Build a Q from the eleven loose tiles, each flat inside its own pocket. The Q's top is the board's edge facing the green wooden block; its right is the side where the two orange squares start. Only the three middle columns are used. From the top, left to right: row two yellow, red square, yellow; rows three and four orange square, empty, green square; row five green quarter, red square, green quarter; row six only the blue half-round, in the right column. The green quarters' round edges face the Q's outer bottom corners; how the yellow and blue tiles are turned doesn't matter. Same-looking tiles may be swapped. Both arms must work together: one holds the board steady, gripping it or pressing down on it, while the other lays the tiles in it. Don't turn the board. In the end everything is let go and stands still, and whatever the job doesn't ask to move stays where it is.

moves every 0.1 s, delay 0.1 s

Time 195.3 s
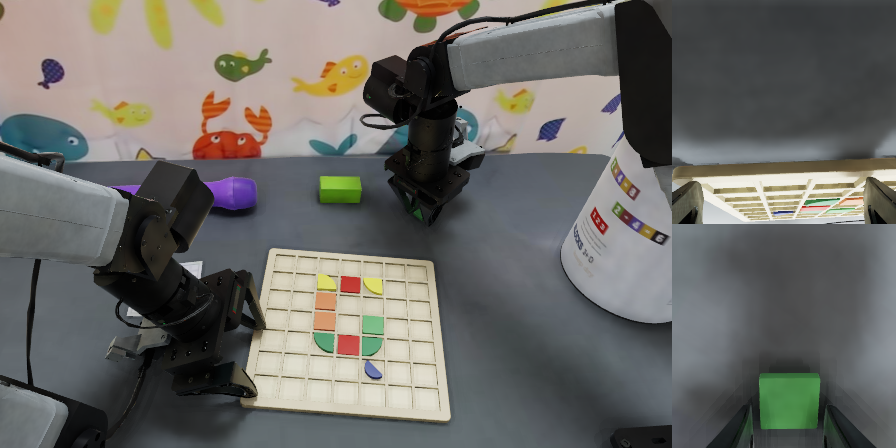C544 R539629387511599507568498427034 L485627323554584503502496600080

L476526481497503516500
L476526481497503516500
R500500499500499500485 L476526481497503516500
R500500499500499500485 L476526481497503516500
R500500499499500500493 L476526481497503516500
L476526481497503516500
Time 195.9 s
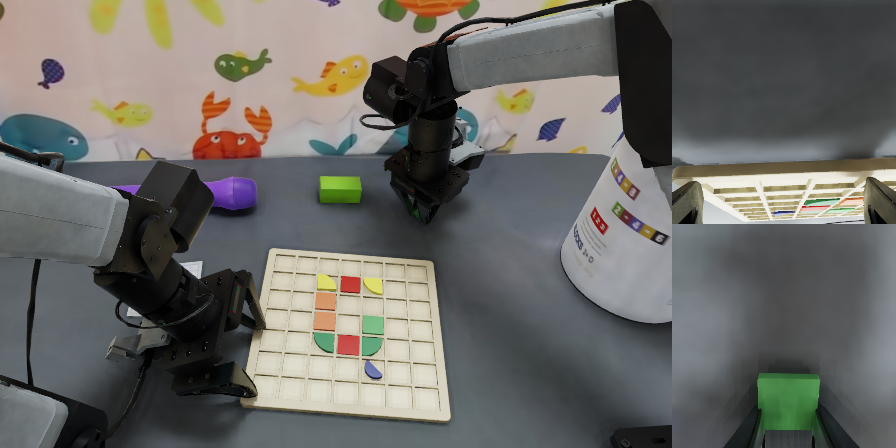C544 R539629387511599507568498427024 L485627323554584503502496600080

L476526481497503516500
L476526481497503516500
R496481505503500503506 L476526481497503516500
R492462509506500506500 L476526481497503516500
R490458495504493504500 L476526481497503516500
R485453484502487504500 L476526481497503516500
R484456485503487505500 L476526481497503516500
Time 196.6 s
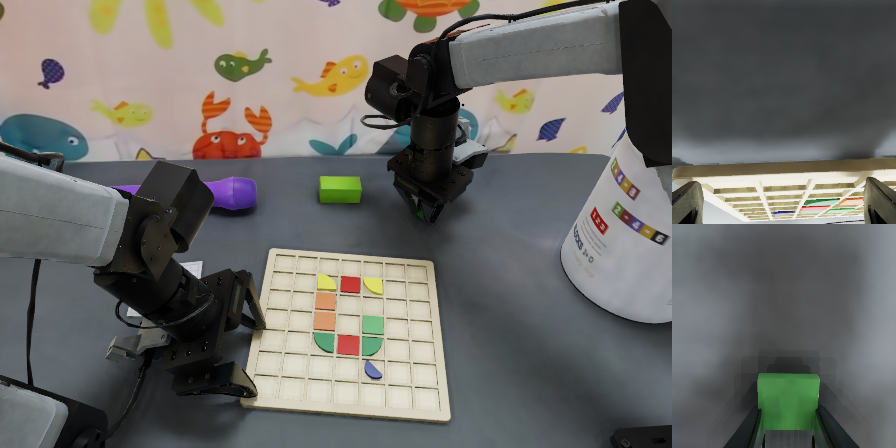C544 R541626384513599505570495429024 L485627323554584503502496600080

R482464476502486505500 L476526481497503516500
R483472466500485503500 L476526481497503516500
R486476456498485502500 L476526481497503516500
R486478453498485502500 L476526481497503516500
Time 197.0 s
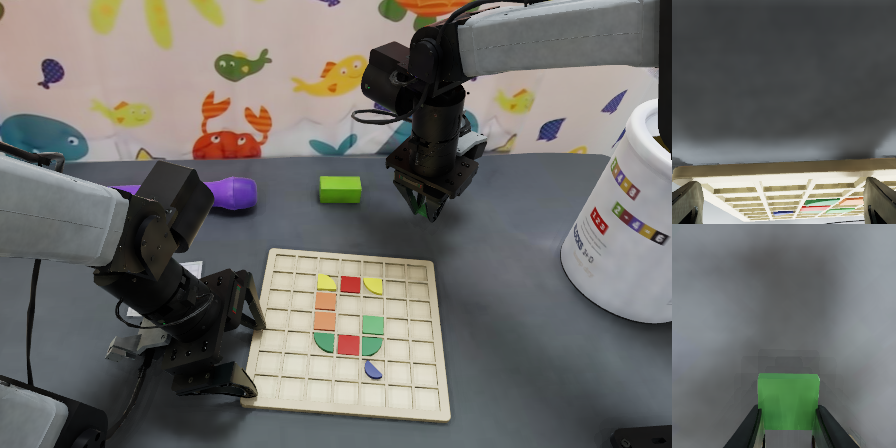C544 R538620377512599505578494438024 L485627323554584503502496600080

R487478453498485503500 L476526481497503516500
R488479454498486503500 L476526481497503516500
R488482454497486503500 L476526481497503516500
R488484453497486503500 L476526481497503516500
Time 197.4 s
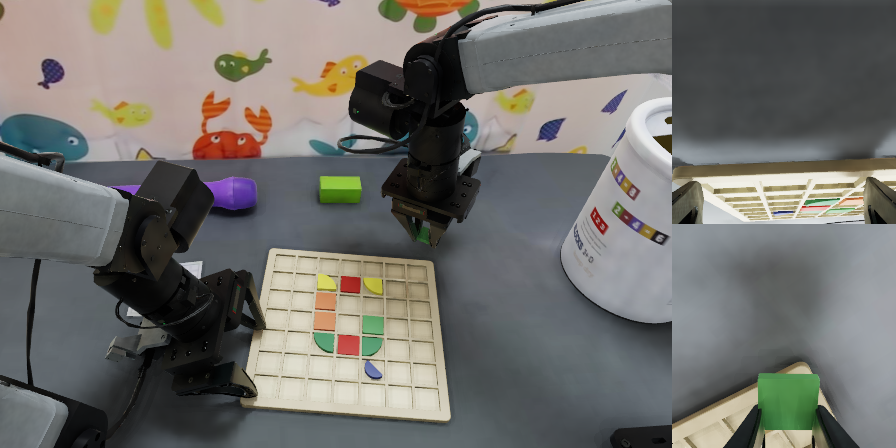C544 R536618361513599502587489452024 L485627323554584503502496600080

R488486452497487503500 L476526481497503516500
R487488452496486503500 L476526481497503516500
R487490452496485503500 L476526481497503516500
R487492455495485503500 L476526481497503516500
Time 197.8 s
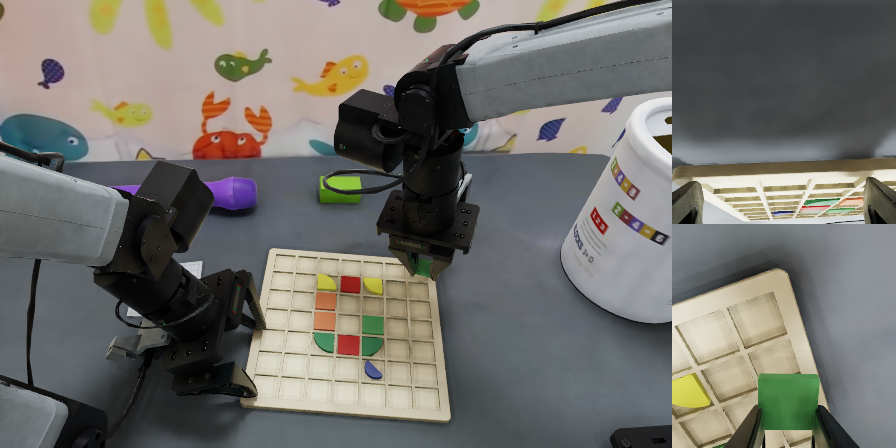C544 R534618348515599499592486465024 L485627323554584503502496600080

R485496459494483503500 L476526481497503516500
R484498466494482504500 L476526481497503516500
R487498474495485504500 L476526481497503516500
R487501486495487503500 L476526481497503516500
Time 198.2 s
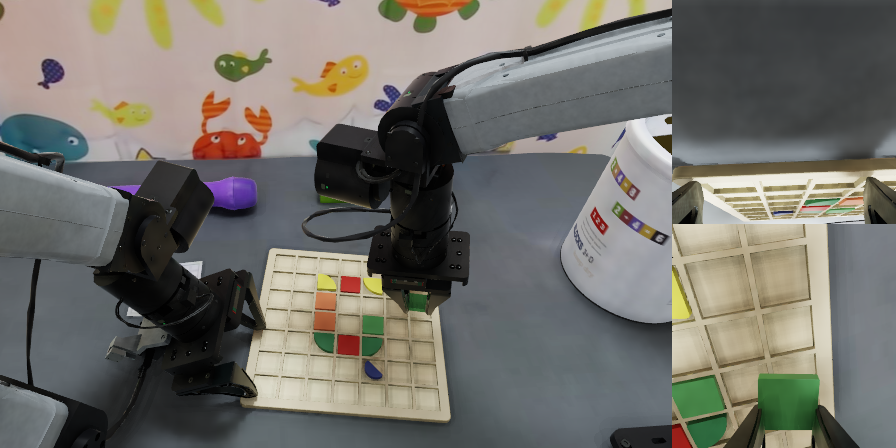C544 R531619336516599495597484483024 L485627323554584503502496600080

R486503495495489503500 L476526481497503516500
R484506500496490502500 L476526481497503516500
R482503502497492504500 L476526481497503516500
R481498504499495505500 L476526481497503516500
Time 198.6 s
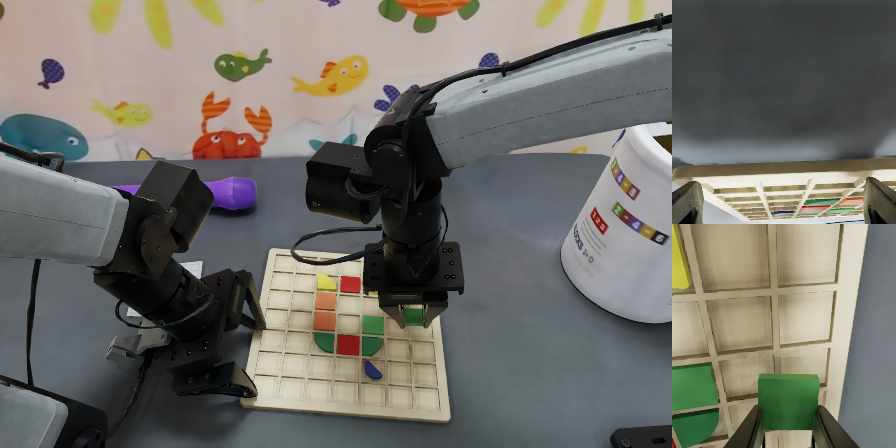C544 R530623335518598492598481492024 L485627323554584503502496600080

R482495505500497505500 L476526481497503516500
R481496506500498505500 L476526481497503516500
R483497507500499505500 L476526481497503516500
R483497507500499505500 L476526481497503516500
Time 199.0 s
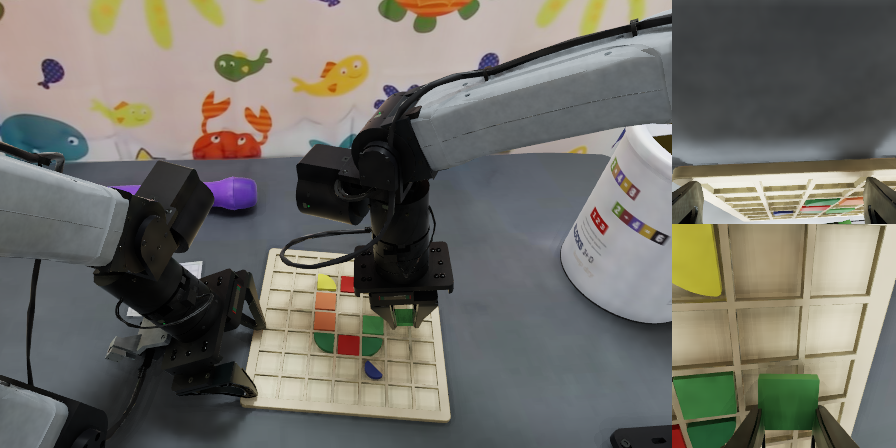C544 R528624336518598491598481496024 L485627323554584503502496600080

R485495506501500504500 L476526481497503516500
R486494505501500505500 L476526481497503516500
R488493504501500505500 L476526481497503516500
R489493503501500504500 L476526481497503516500
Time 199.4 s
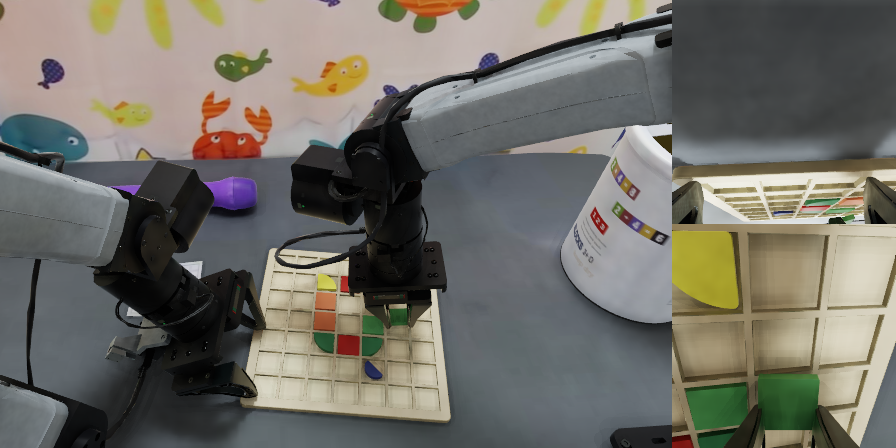C544 R527625336518598491598482496024 L485627323554584503502496600080

R489493503501500504500 L476526481497503516500
R489493504501500504500 L476526481497503516500
R491494502500500504500 L476525481497503516500
R495496501 L476526481497503516500
R497498500 L476526481497503516500
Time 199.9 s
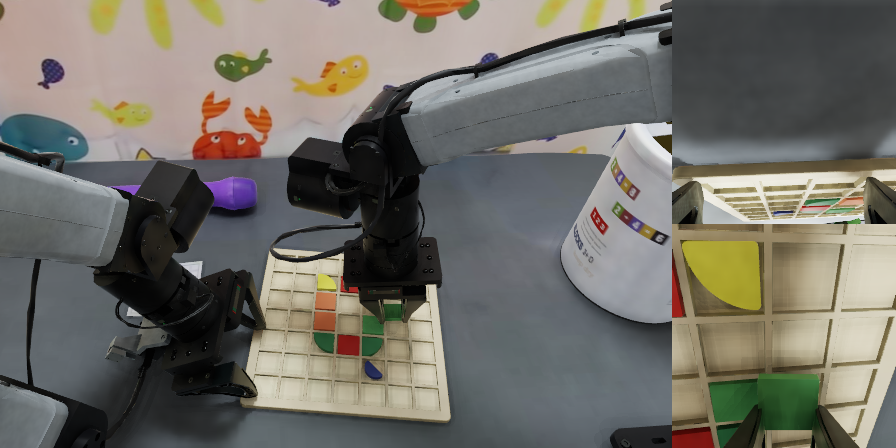C544 R525624337516598492599484496024 L485627323554584503502496600080

R497498501 L476526481497503516500
R498498501 L476526481497503516500
R499498501 L476526481497503516500
L476526481497503516500
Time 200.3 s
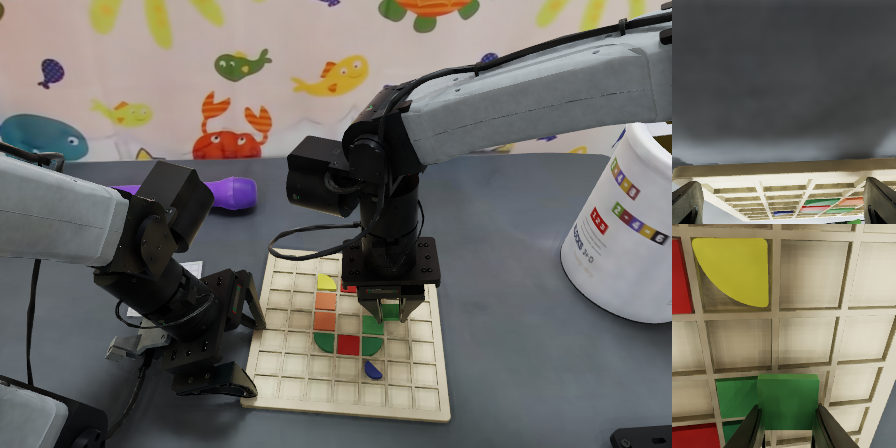C544 R524624337514599491599485496024 L485627323554584503502496600080

L476526481497503516500
R497499504 L476526481497503516500
R494500507501498500500 L476526481497503516500
R493501508 L476526481497503516500
R498505504499498498500 L476526481497503516500
R501508503499499497500 L476526481497503516500
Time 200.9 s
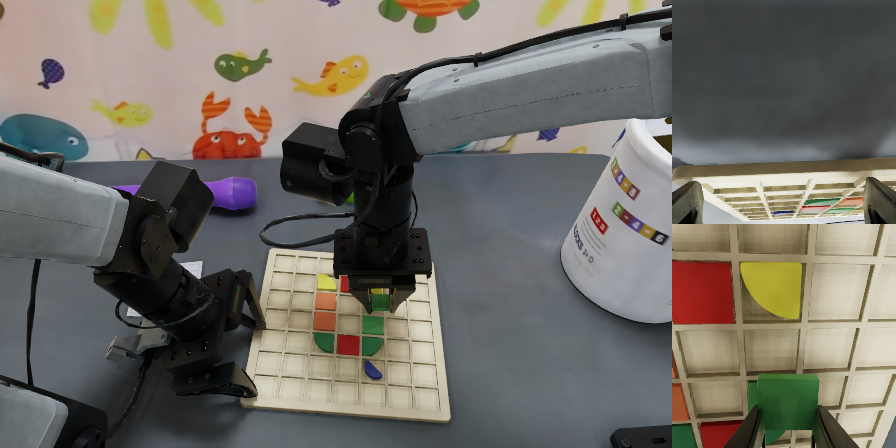C544 R521622340511599493599489497024 L485627323554584503502496600080

R501509503499499497500 L476526481497503516500
R501508503499499497500 L476526481497503516500
R501508503499499497500 L476526481497503516500
R501507503499500497500 L476526481497503516500
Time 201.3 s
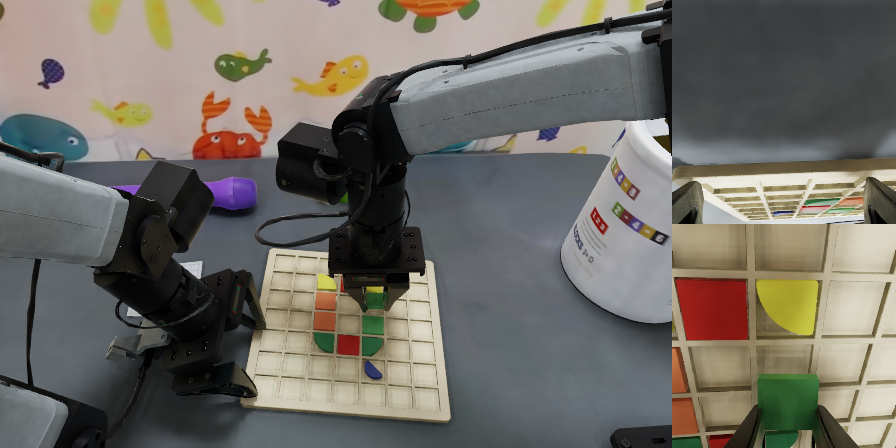C544 R519624341511599493599489498024 L485627323554584503502496600080

R502506501499500497500 L476526481497503516500
R504506500499500496500 L476526481497503516500
R505505499499500496500 L476526481497503516500
R505506498499500497500 L476526481497503516500
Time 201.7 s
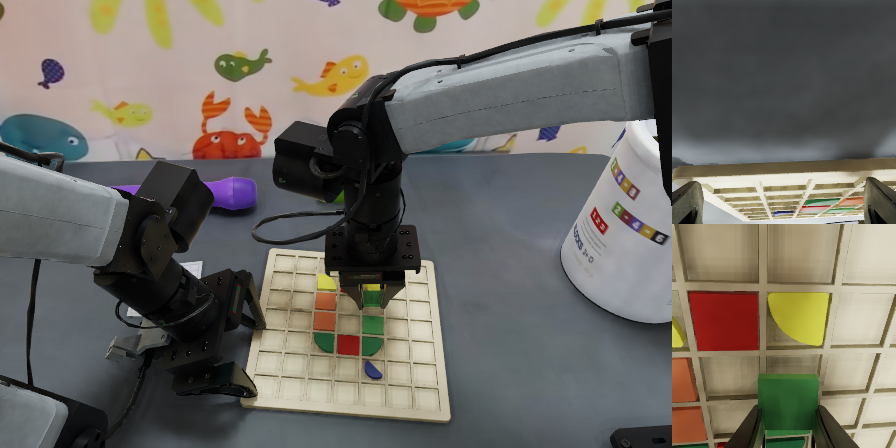C544 R519624342511599493599489498024 L485627323554584503502496600080

R505505498499500497500 L476526481497503516500
R506505498499500497500 L476526481497503516500
R505505498499500497500 L476526481497503516500
R504504499 L476526481497503516500
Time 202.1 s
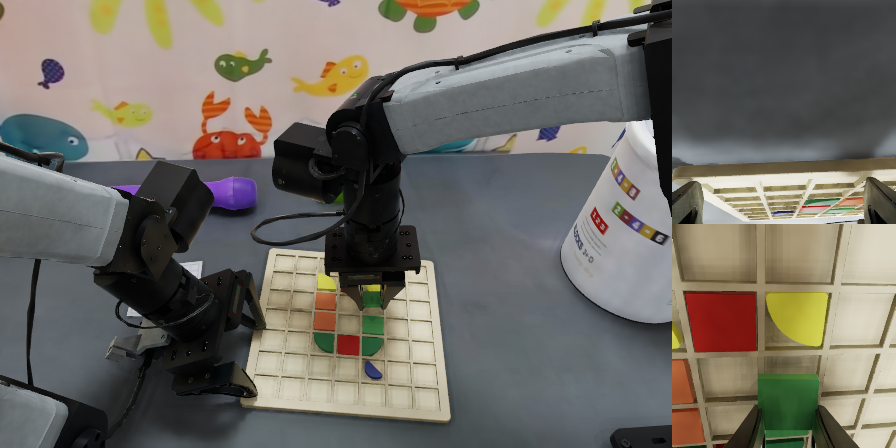C544 R519624342512599492599488498024 L485627323554584503502496600080

R503503499 L476526481497503516500
R502501500 L476526481497503516500
L476526481497503516500
L476526481497503516500
L476526481497503516500
L476526481497503516500
L476526481497503516500
R500486501502500502500 L476526481497503516500
R498472502503500504500 L476526481497503516500
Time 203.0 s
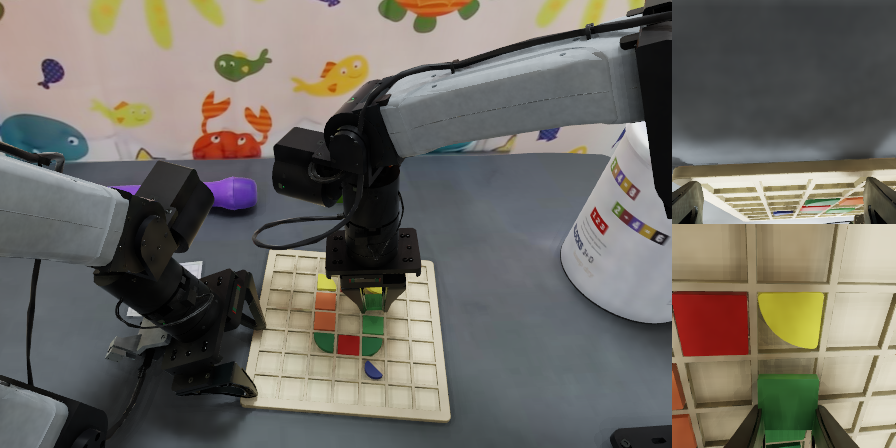C544 R520625341513599491599486498024 L485627323554584503502496600080

R500471499503500504500 L476526481497503516500
R499471497503500505500 L476526481497503516500
R502476493503500505500 L476526481497503516500
R508483487502500504500 L476526481497503516500
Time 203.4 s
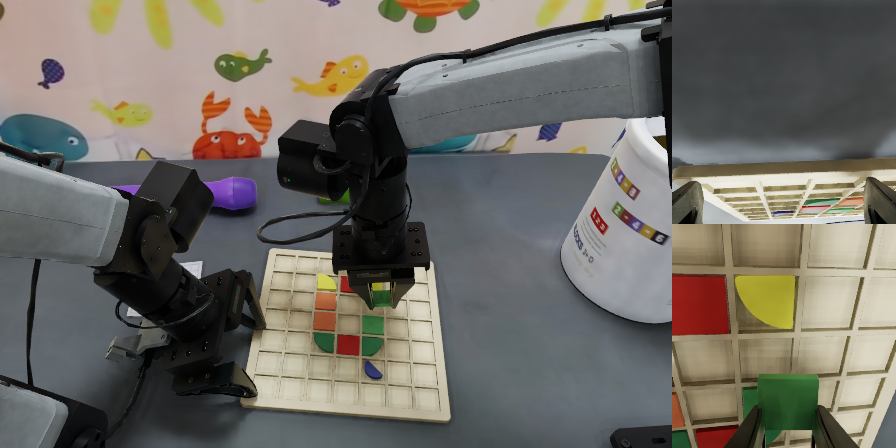C544 R522620340514599491599486498024 L485627323554584503502496600080

R513489483 L476526481497503516500
R512492482502501502500 L476526481497503516500
R508495483502501502500 L476526481497503516500
R506498483 L476526481497503516500
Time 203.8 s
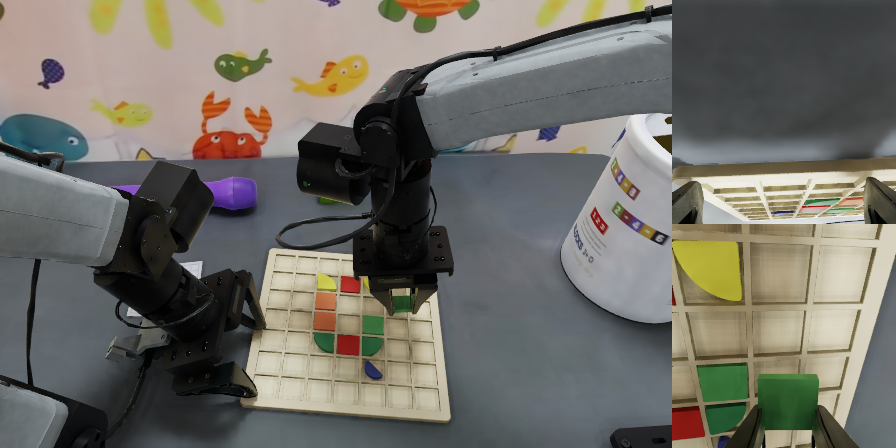C544 R528620336516598491599484498024 L485627323554584503502496600080

R501500491502501502500 L476526481497503516500
R496500497 L476526481497503516500
R490500502502501503500 L476526481497503516500
R489501503501501503500 L476526481497503516500
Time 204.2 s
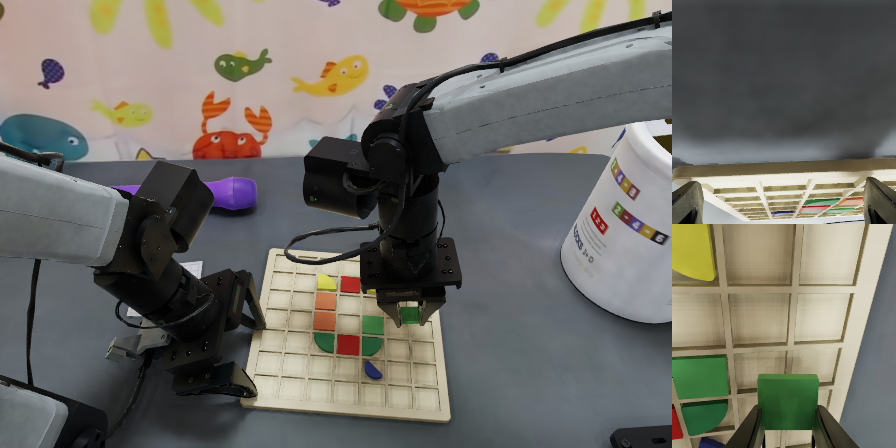C544 R529622335516598491599483498024 L485627323554584503502496600080

R490501504 L476526481497503516500
R487501505501501503500 L476526481497503516500
R485501506502501503500 L476526481497503516500
R486500506502501503500 L476526481497503516500
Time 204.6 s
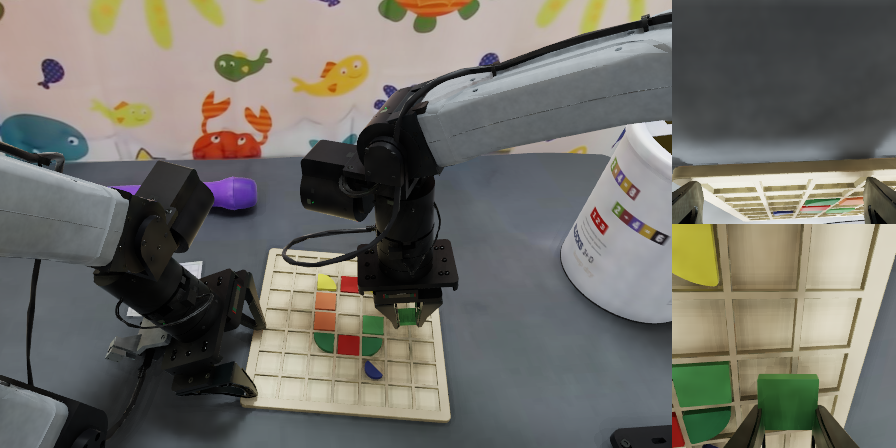C544 R529623335517598490598483498024 L485627323554584503502496600080

R487501506502501503500 L476526481497503516500
R487500508502501503500 L476526481497503516500
R488499507502501503500 L476526481497503516500
R490499506502501503500 L476526481497503516500
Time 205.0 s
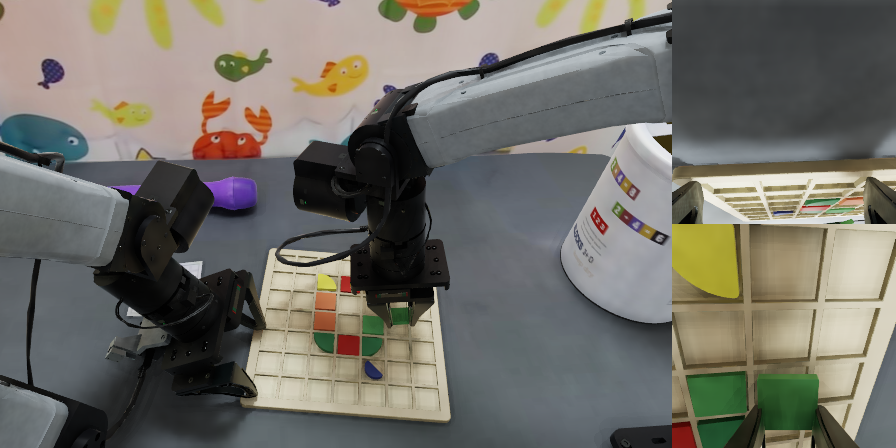C544 R527624336517598490598483498024 L485627323554584503502496600080

R491498505502501503500 L476526481497503516500
R491498505502501503500 L476526481497503516500
R491498505502501503500 L476526481497503516500
R492498504502501503500 L476526481497503516500
R494498503 L476526481497503516500
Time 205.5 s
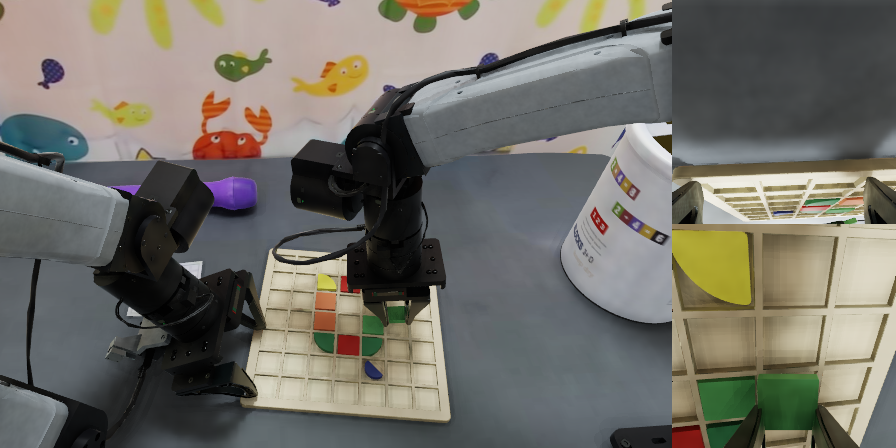C544 R526624337516598491599484498024 L485627323554584503502496600080

R497498502 L476526481497503516500
R497498501 L476526481497503516500
L476526481497503516500
L476526481497503516500
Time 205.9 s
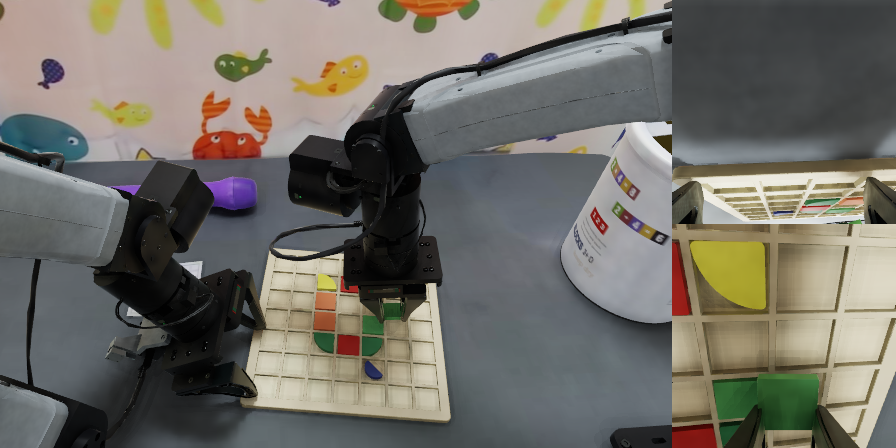C544 R525624337514599492599485497024 L485627323554584503502496600080

L476526481497503516500
L476526481497503516500
R497502503 L476526481497503516500
R494504505 L476526481497503516500
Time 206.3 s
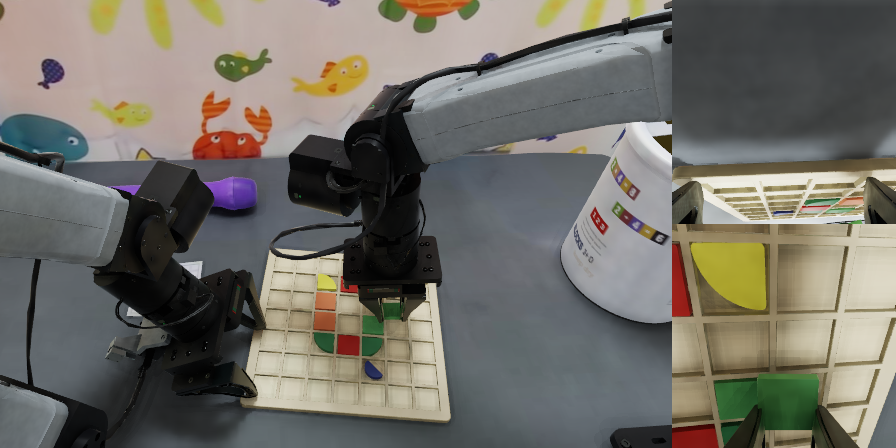C544 R524623337514599492599486496024 L485627323554584503502496600080

R493506506500501500500 L476526481497503516500
R496505505 L476526481497503516500
R497505505 L476526481497503516500
R497504506 L476526481497503516500
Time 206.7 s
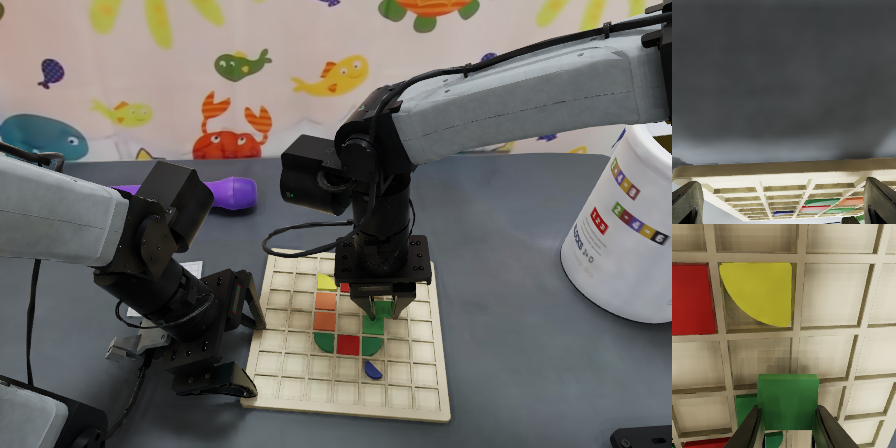C544 R522625339514599492599486496024 L485627323554584503502496600080

R498504505 L476526481497503516500
R498504505 L476526481497503516500
R497503504 L476526481497503516500
R498503503 L476526481497503516500
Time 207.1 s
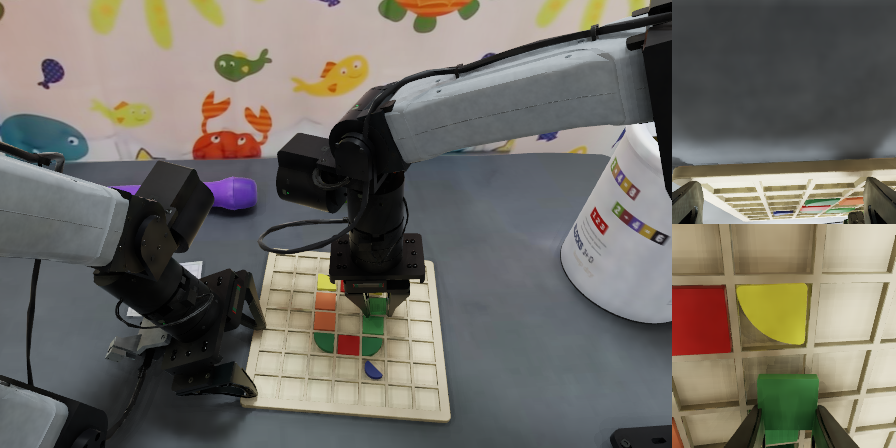C544 R521626341513599492599486495024 L485627323554584503502496600080

R501502501 L476526481497503516500
R502501501 L476526481497503516500
R502501500 L476526481497503516500
R502501500 L476526481497503516500
R503501500 L476526481497503516500
R503501500 L476526481497503516500
R502501500 L476526481497503516500
L476526481497503516500
L476526481497503516500
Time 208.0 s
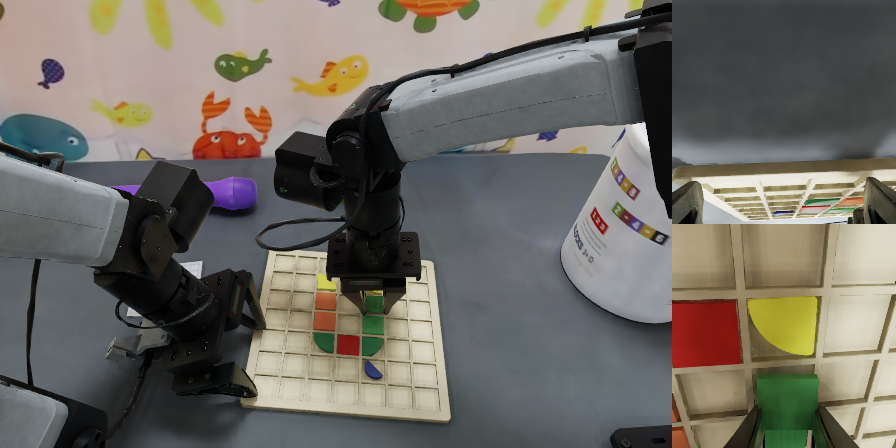C544 R520626341513599492599486494024 L485627323554584503502496600080

L476526481497503516500
R500501500 L476526481497503516500
R500501502499498500500 L476526481497503516500
L476526481497503516500
L476526481497503516500
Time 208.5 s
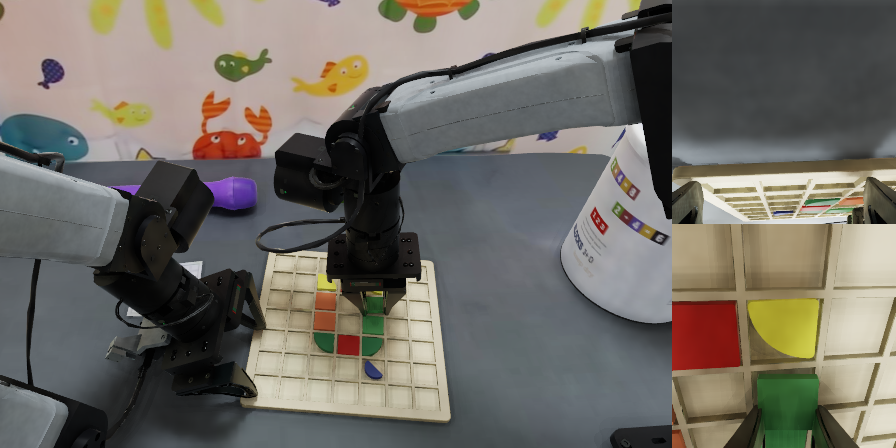C544 R520627342514599492599486496024 L485627323554584503502496600080

L476526481497503516500
L476526481497503516500
L476526481497503516500
L476526481497503516500
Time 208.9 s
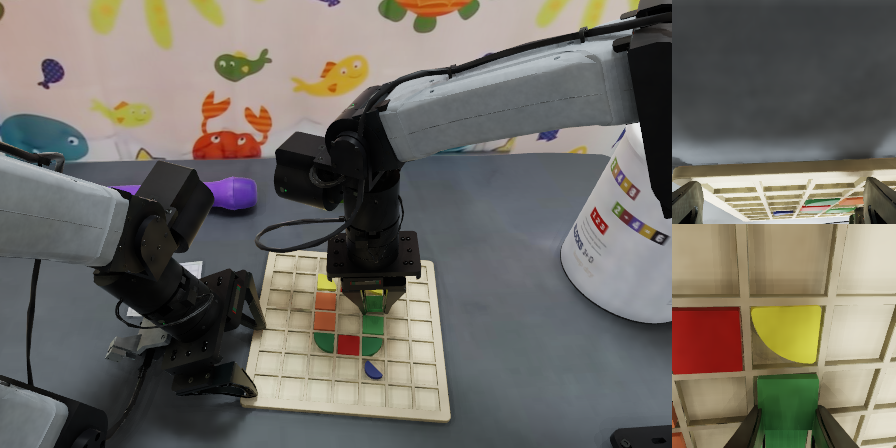C544 R520627342514599492599486497024 L485627323554584503502496600080

L476526481497503516500
L476526481497503516500
L476526481497503516500
L476526481497503516500
R499500500 L476526481497503516500
R498500501 L476526481497503516500
R497500501 L476526481497503516500
R497500501 L476526481497503516500
R497500501 L476526481497503516500
R498500501 L476526481497503516500
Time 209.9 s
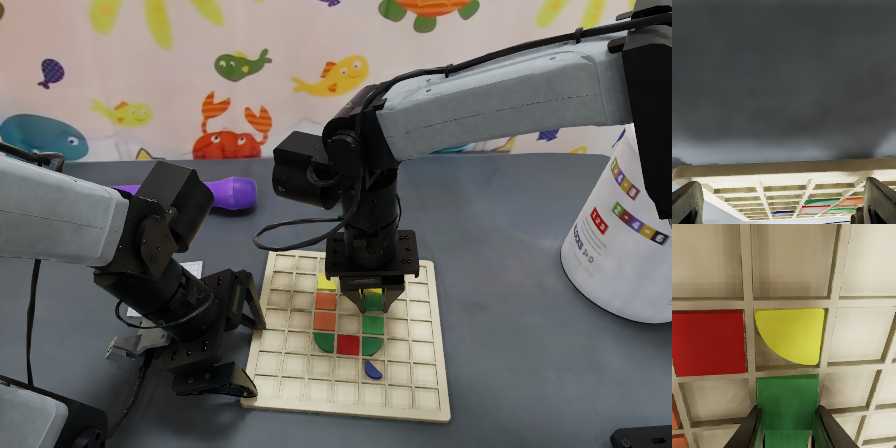C544 R520627342514599491599486497024 L485627323554584503502496600080

R498500501 L476526481497503516500
L476526481497503516500
L476526481497503516500
L476526481497503516500
L476526481497503516500
L476526481497503516500
R499500500501500500514 L476526481497503516500
R500500500501500500511 L476526481497503516500
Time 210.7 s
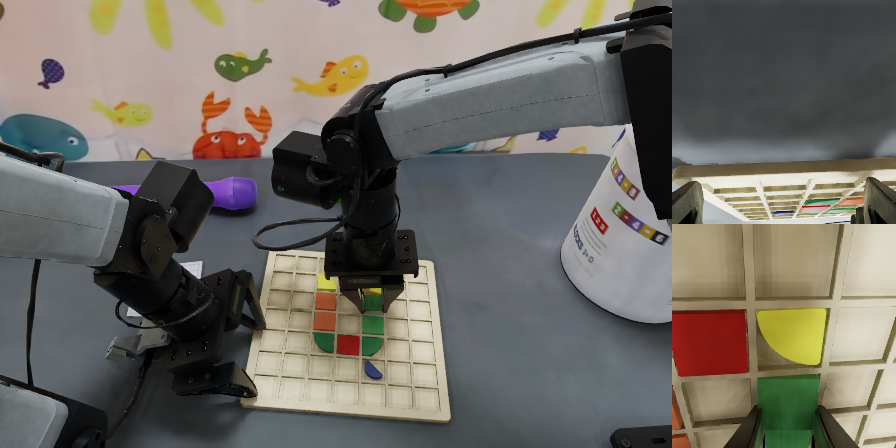C544 R520627342514599491599486497026 L485627323554584503502496600080

R500500500500500500505 L476526481497503516500
L476526481497503516500
L476526481497503516500
L476526481497503516500
R498486501502500502500 L476526481497503516500
R497472502503500504500 L476526481497503516500
R489461501504500507540 L476526481497503516500
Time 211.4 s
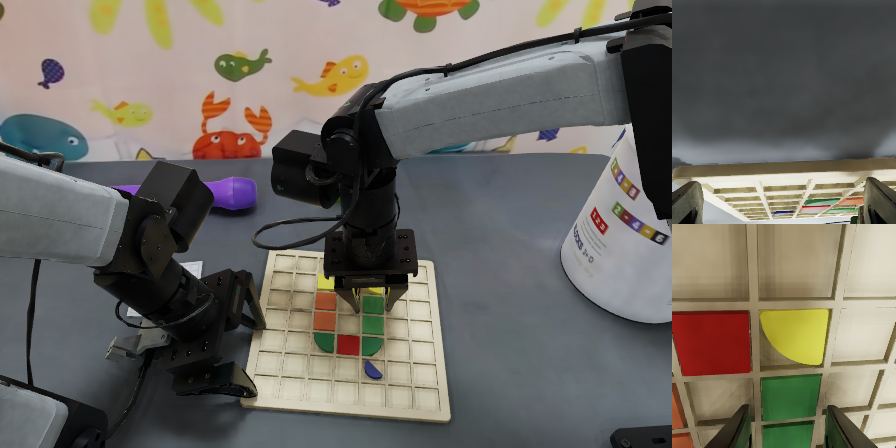C544 R519626342514599491599486497035 L485627323554584503502496600080

R482453500505500509540 L476526481497503516500
R479450499506500511519 L476526481497503516500
R482451497506501510500 L476526481497503516500
R488460493504501507500 L481514485497503516500
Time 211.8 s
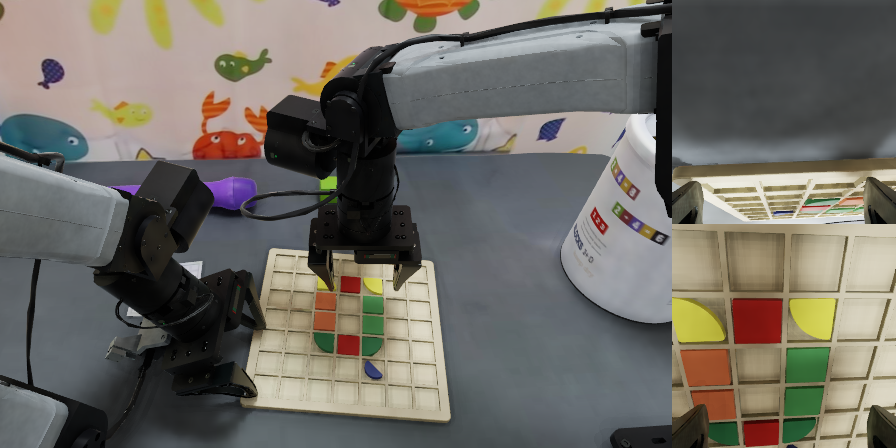C544 R515616344507600495600492496074 L485627323554584503502496600080

R491468493503501506500 L485502488497503516500
R494473494503501505500 L489493491497503516500
R500500500500500500500 L500500500500500500500
R500500500 L500500500500500500500
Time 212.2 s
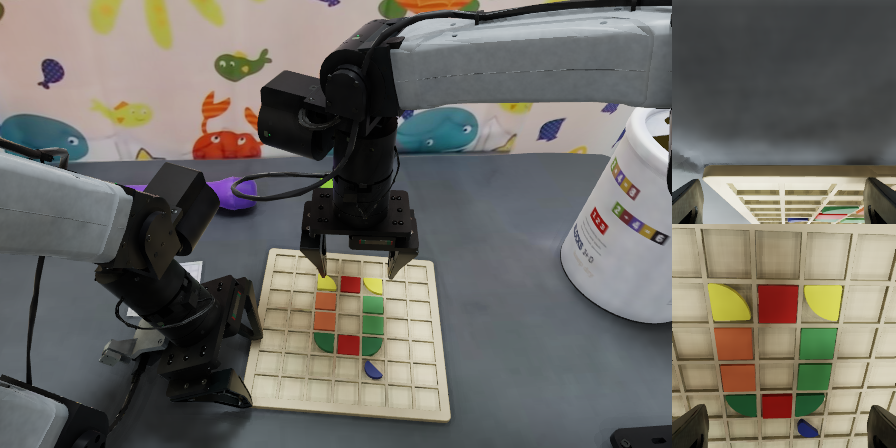C544 R513612344505600496600494496074 L484627320548588497504501600080

hold
R500499497 L500500495
R500499497 L500500496
R500499497 L499479503502500499500
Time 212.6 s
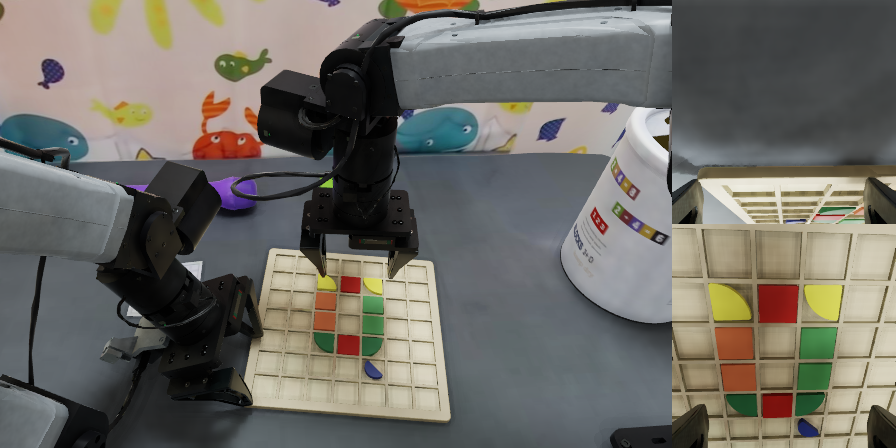C544 R513612344505600496600494496074 L484627321550587499504499600080

R500499497 L498457510506500498500
R500500497 L495448513505501498500
L493448515504502498500
L495468509502503499500
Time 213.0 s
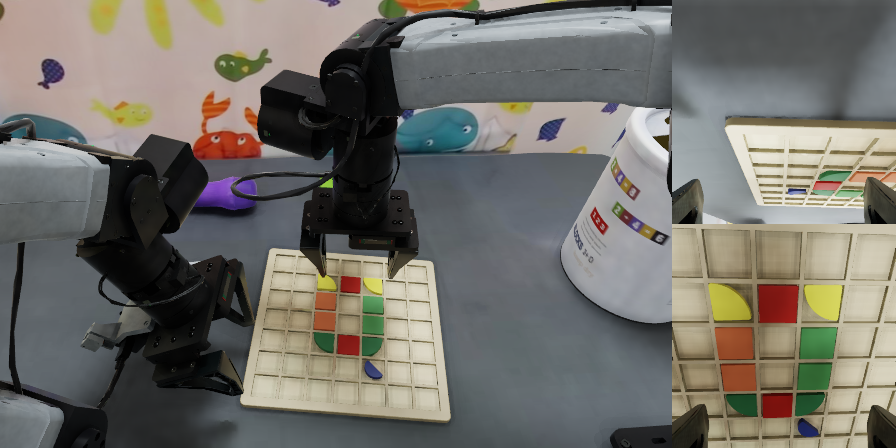C544 R513612344505600496600494496074 L482618320549587496501504600080

L500482509505503499500
L502489508505503499500
L502490506504502499500
L502490506504502499500
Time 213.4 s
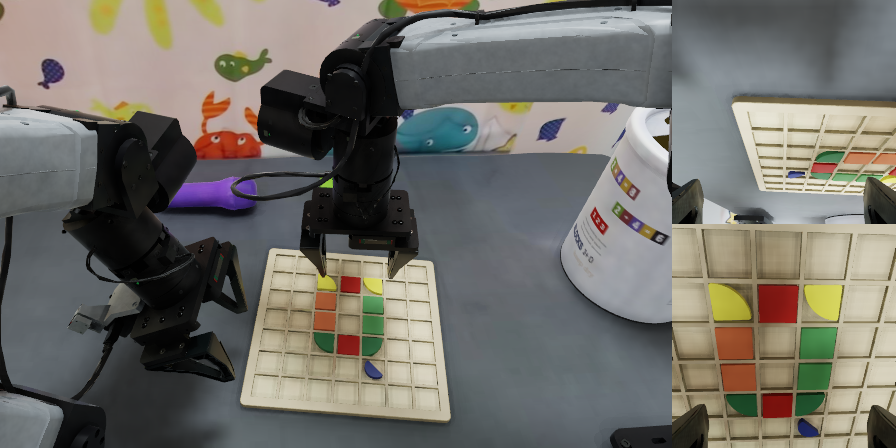C544 R513612344505600496600494496074 L480614320549587495502504600080

L502490506504501499500
L502492505504501499500
L501495503
L501497501
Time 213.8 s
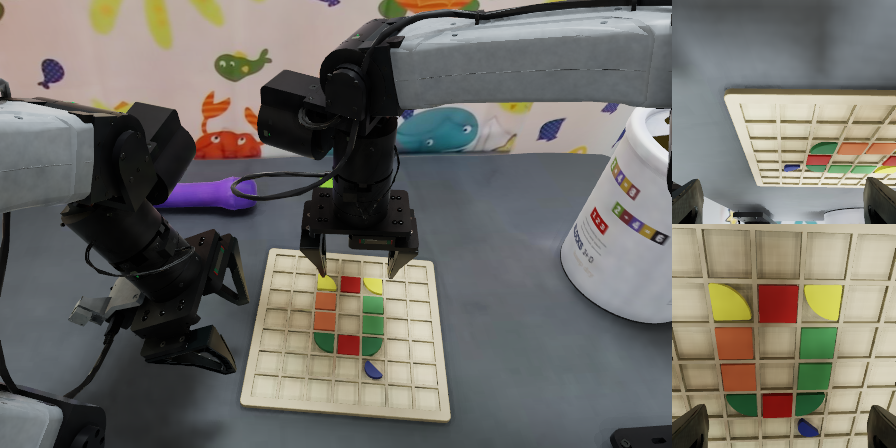C544 R513612344505600496600494496074 L481612322549587497503501600080

hold
hold
hold
hold
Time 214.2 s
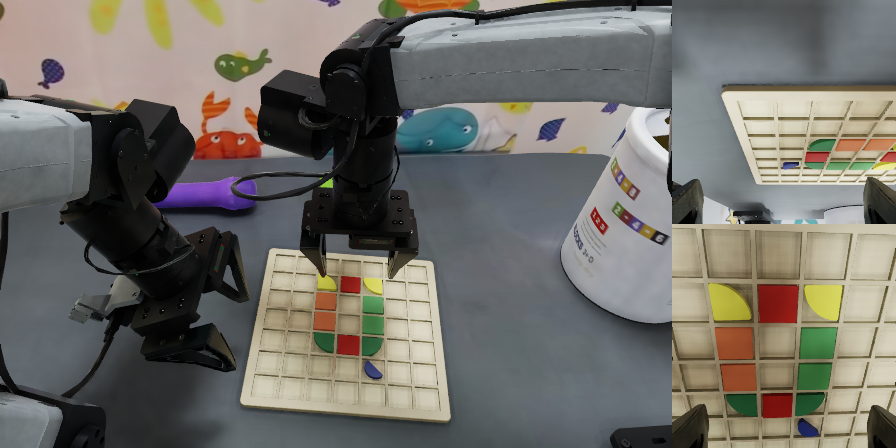C544 R513612344505600496600494496074 L481611322550587498503501600080

hold
hold
hold
hold
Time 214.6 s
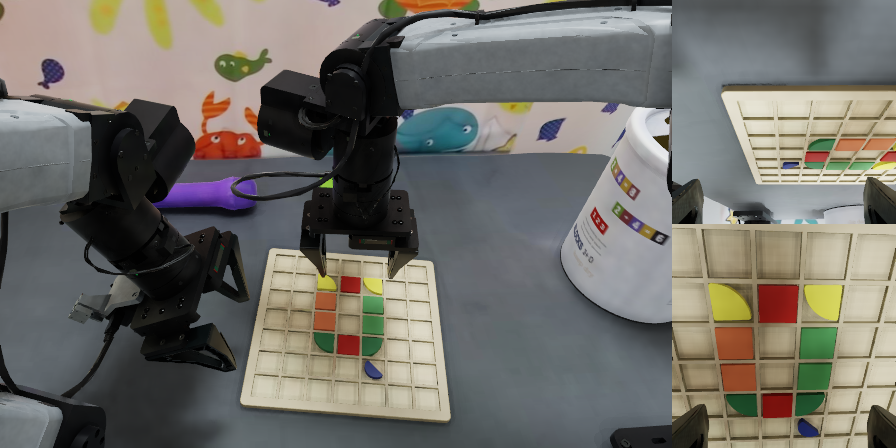C544 R513612344505600496600494496074 L481611322550587498503501600080

hold
hold
hold
hold
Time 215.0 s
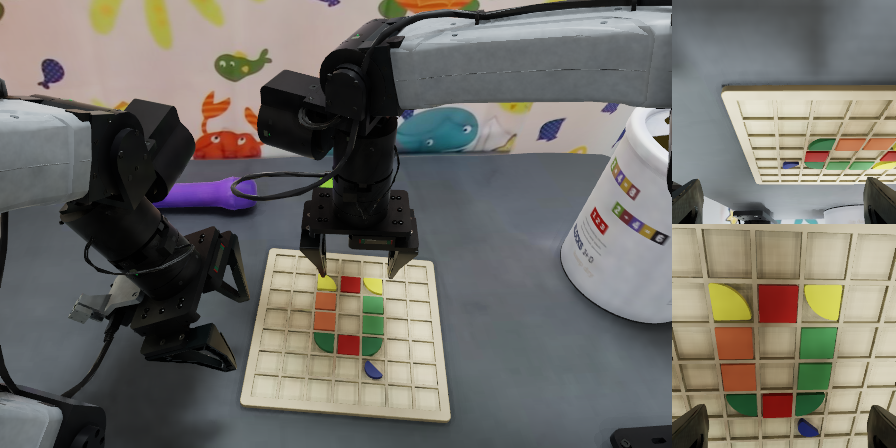C544 R513612344505600496600494496074 L481611322550587498503501600080

hold
hold
hold
hold
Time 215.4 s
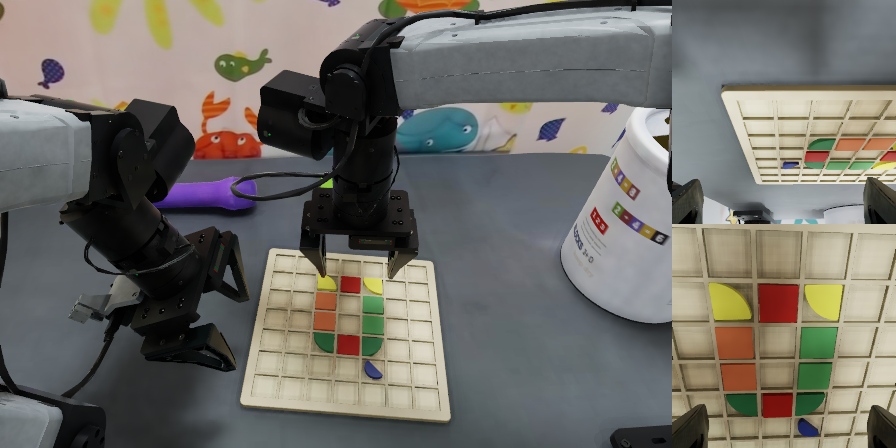C544 R513612344505600496600494496074 L481611322550587498503501600080

done
